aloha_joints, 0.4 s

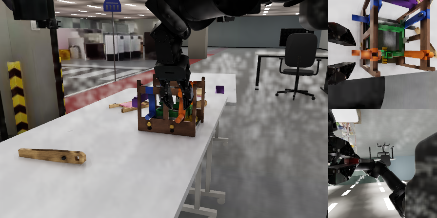R joints -50 -69 71 -120 33 -51 -11, 223 -9 391, -20 98 -6, 7 7 100, 12. L joints -37 50 -63 -119 8 47 -51, 353 81 117, -2 -48 -87, -100 3 0, 35. Camera 174 842 318, 27 -92 -27, -96 -28 0
[-0.651, 0.871, -1.091, -2.070, 0.146, 0.823, -0.888, 0.37, -0.868, -1.212, 1.236, -2.088, 0.572, -0.890, -0.193, 0.12]

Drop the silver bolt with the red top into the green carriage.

[-0.651, 0.871, -1.091, -2.070, 0.146, 0.823, -0.888, 0.37, -0.938, -1.180, 1.174, -2.104, 0.790, -0.945, -0.202, 0.00]
